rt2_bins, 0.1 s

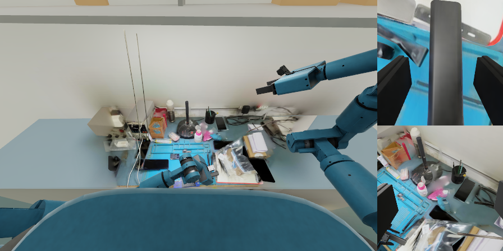R 518 -292 508, 60 49 -64, 64 -77 0, 72. L 358 -108 29, 14 -44 -88, -95 -30 0, 46. Base. Head 0 48. Camera 57 2 782, 68 2 -74, 2 -100 -1

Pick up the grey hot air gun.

0 128 128 128 128 128 128 0 128 128 128 128 128 128 121 128 128 128 128 128
